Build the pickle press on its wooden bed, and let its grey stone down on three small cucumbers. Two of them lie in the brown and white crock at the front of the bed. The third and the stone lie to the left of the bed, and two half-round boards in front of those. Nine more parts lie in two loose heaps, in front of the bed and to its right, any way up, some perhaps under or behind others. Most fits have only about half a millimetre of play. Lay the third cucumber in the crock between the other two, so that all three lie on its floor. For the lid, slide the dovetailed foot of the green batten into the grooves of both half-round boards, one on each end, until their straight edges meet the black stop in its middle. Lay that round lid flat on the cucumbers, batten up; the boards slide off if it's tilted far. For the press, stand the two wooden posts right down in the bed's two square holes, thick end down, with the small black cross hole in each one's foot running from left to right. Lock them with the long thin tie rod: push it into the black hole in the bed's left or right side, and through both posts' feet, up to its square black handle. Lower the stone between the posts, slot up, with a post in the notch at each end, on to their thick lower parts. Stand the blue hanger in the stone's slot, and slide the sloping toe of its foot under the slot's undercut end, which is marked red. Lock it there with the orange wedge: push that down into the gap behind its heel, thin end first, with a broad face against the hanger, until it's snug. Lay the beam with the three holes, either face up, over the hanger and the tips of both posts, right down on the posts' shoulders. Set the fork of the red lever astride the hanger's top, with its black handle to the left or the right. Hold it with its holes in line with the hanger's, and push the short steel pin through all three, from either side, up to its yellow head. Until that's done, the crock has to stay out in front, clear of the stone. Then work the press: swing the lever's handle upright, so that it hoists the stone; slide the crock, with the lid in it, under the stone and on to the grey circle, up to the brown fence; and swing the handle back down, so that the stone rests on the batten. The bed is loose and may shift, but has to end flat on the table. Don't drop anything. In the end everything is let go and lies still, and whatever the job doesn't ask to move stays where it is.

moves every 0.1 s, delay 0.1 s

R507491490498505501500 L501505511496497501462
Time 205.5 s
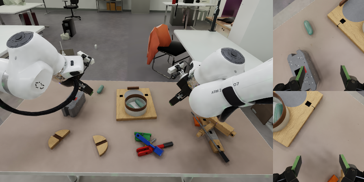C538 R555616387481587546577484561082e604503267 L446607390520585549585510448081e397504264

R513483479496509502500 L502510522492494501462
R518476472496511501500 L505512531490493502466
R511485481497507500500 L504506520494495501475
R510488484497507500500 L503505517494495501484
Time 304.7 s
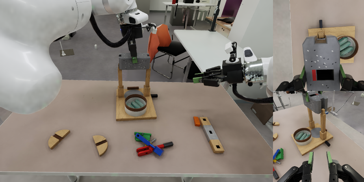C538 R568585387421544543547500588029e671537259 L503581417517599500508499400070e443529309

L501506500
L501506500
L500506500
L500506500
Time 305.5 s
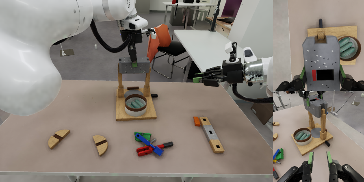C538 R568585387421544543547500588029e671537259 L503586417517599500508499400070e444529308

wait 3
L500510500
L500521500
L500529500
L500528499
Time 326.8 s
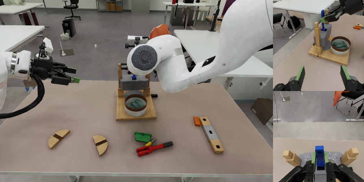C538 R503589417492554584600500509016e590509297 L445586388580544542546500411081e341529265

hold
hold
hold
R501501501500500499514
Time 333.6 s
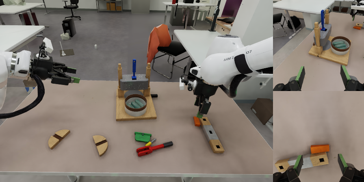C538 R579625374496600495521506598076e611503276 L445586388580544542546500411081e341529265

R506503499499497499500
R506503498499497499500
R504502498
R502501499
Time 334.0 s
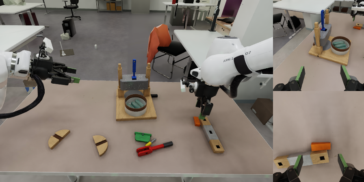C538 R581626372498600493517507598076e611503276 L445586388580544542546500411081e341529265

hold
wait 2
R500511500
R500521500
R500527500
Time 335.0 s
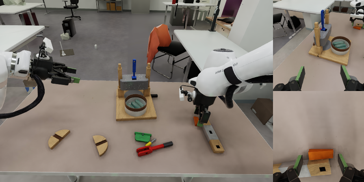C538 R581638372499600493517507598076e607504282 L445586388580544542546500411081e341529265

hold
R499499500499500500460
R499499500499500500460
R499500500500500500460
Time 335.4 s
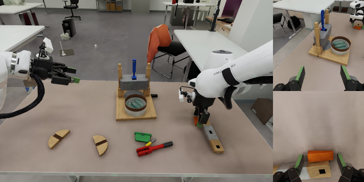C538 R581639372499600492517508598068e606504283 L445586388580544542546500411081e341529265

R500501500500500500460
R500501500500500500460
R500501500500500500460
R500501500500500500460
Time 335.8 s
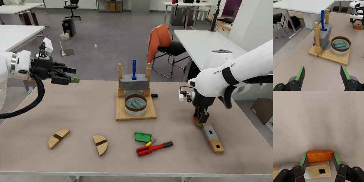C538 R581638372499600492517508598058e606504283 L445586388580544542546500411081e341529265

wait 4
R500492500
R500484500
R500474499
R501471498
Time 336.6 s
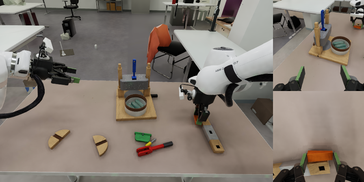C538 R581633372498600493517508598057e608504281 L445586388580544542546500411081e341529265

R501483499
R501495499
R500502500
hold
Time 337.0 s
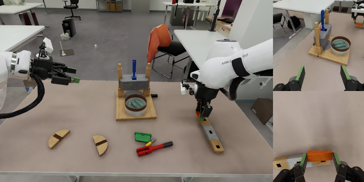C538 R581629372498600492517508598057e610503277 L445586388580544542546500411081e341529265

hold
hold
hold
R497499501500508500490
R493499502500517500490
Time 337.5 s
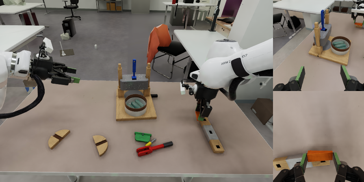C538 R581629372498600492522508597057e610503278 L445586388580544542546500411081e341529265

R490500503500519501490
R490501503500519501490
R491501503500519500490
R490500503500518500490
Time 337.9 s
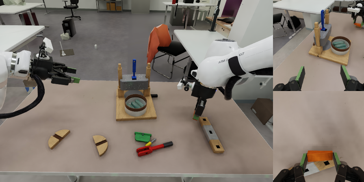C538 R577628373495600493550508586057e608503278 L445586388580544542546500411081e341529265

R489500504501518500490
R491500504501519501490
R491500503500519501490
R491501502500519501490
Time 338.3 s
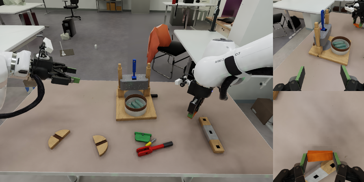C538 R574628375494600495569508571057e607503279 L445586388580544542546500411081e341529265

R491503503500518500490
R491505503500516500490
R495511502500510500490
R497514502501504500490
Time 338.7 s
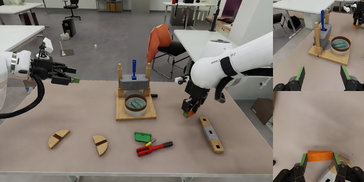C538 R570630376492600497586508551057e605503280 L445586388580544542546500411081e341529265

R499514501
R499511501
R499505501
R499505501
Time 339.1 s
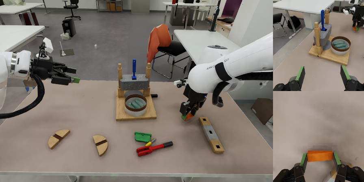C538 R570635376493600497586508550057e604504283 L445586388580544542546500411081e341529265

R499505500
R499508500
R500508500
R500507501
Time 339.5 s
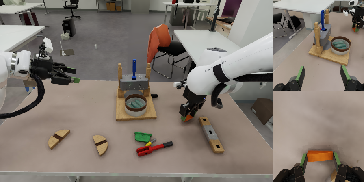C538 R570637376493600497586508550057e603504284 L445586388580544542546500411081e341529265

R499504501
hold
hold
hold
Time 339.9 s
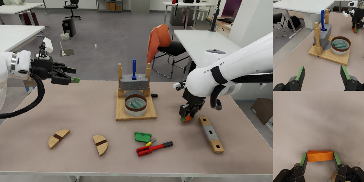C538 R570638376493600497586508550057e602504285 L445586388580544542546500411081e341529265

R500500500500500501514
R500500500500500501514
R500500500500500500514
R500500500500500500507
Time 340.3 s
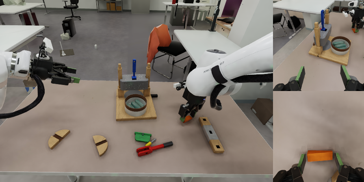C538 R570638376492600497586508550072e602504285 L445586388580544542546500411081e341529265

hold
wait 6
R501490500
R501479500
R502467499
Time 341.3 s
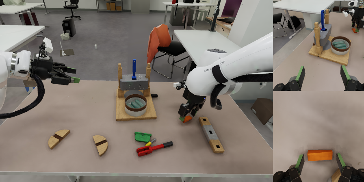C538 R569636376491600497586509550071e603504284 L445586388580544542546500411081e341529265

R503465499
R503480499
R501495500
R501503500
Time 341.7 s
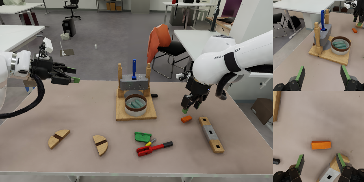C538 R570625376491600497586509550071e607503278 L445586388580544542546500411081e341529265

hold
hold
hold
hold
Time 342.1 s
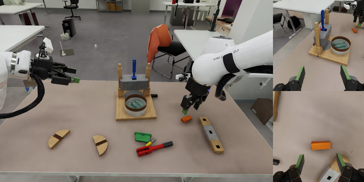C538 R570626376492600497586509550071e607503278 L445586388580544542546500411081e341529265

hold
hold
hold
R499500499500491498469
R498500498500483496469
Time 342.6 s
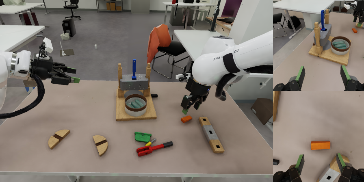C538 R570626376493600497583507555067e607503278 L445586388580544542546500411081e341529265

R497500499500482496473
R497501500500482496483
R498501500500481496492
R497500499500482496500
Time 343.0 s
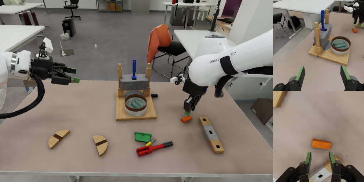C538 R569626375500600496564503576040e606503279 L445586388580544542546500411081e341529265

R497500500500482496500
R497501500499481496500
R497501500499481496500
R497500500500482496500
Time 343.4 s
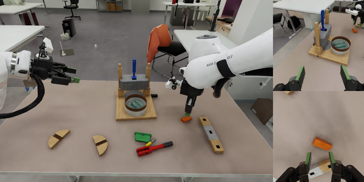C538 R568625374507600497540500591040e605503279 L445586388580544542546500411081e341529265

R497500499500482496500
R497500498500481497500
R498500499500481497500
R498500499500482497500
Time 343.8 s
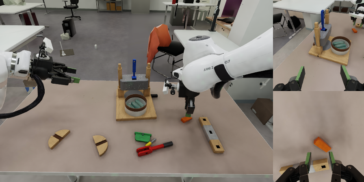C538 R567625374513599499517499599040e604503279 L445586388580544542546500411081e341529265

R496501498500482496500
R497501499500481496500
R497500499500481496500
R497500499500482497500
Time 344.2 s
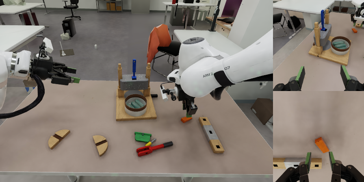C538 R566625374519598503488499599040e604503279 L445586388580544542546500411081e341529265

R497500498500482497500
R497501498500481497500
R497500499500481497500
R497500499500481497500
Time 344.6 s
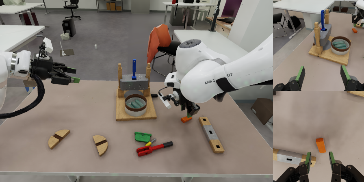C538 R565625373522597510457501590040e604503277 L445586388580544542546500411081e341529265

R498500499500490498500
hold
hold
hold
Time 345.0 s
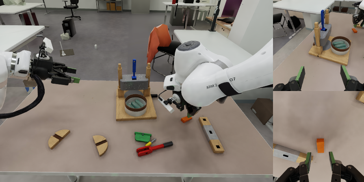C538 R565625373523597512450502586040e604503277 L445586388580544542546500411081e341529265

hold
R501511501
R502521502501500501500
R503527503
R503525503
R502518502
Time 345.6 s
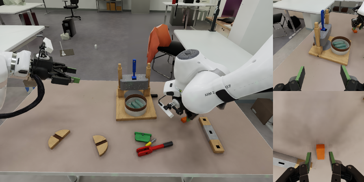C538 R566634373523597512450501586040e601504281 L445586388580544542546500411081e341529265

R501514502
R502507501
R501502501
R500500501500500500460
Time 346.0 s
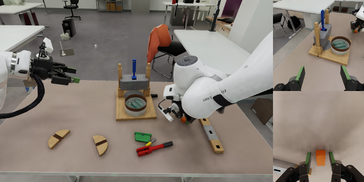C538 R566637373523597512450501586040e600504283 L445586388580544542546500411081e341529265

R500500501500500500460
R500500501500500500464
R500500500500500500474
R500500500500500500479
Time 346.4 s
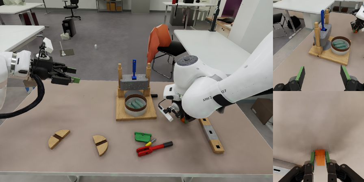C538 R566637374522597512450501586022e600504283 L445586388580544542546500411081e341529265

R500500500500500500479
R500500500500500500479
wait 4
R500492500
R500483500
R500473499
R500471498
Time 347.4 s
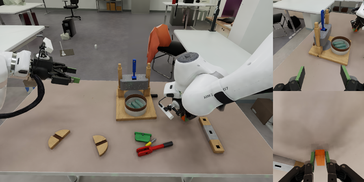C538 R566633374523597513450500586022e601504281 L445586388580544542546500411081e341529265

R500484498
R500496498
R499503498
hold
